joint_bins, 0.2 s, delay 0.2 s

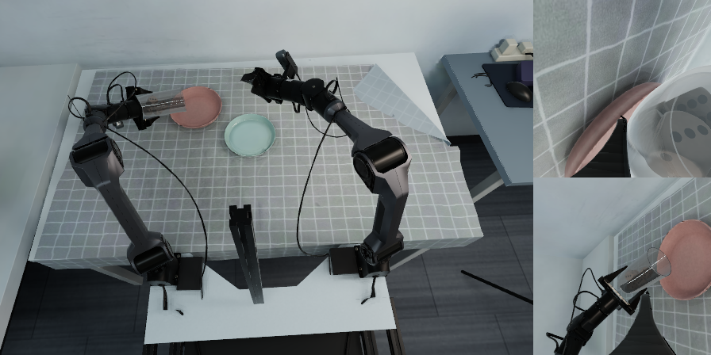R joints 24 108 -88 78 26 -16, 468 27 253, 56 75 -37, 3 -46 -89, 47. L joints 26 129 -95 -68 49 -20, 547 389 85, 67 -45 -59, 70 14 70, 80. Camera -196 -7 937, 46 0 -89, -4 -100 -2

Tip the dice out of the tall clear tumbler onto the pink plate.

128 128 128 128 128 128 118 120 116 138 149 118 114 101
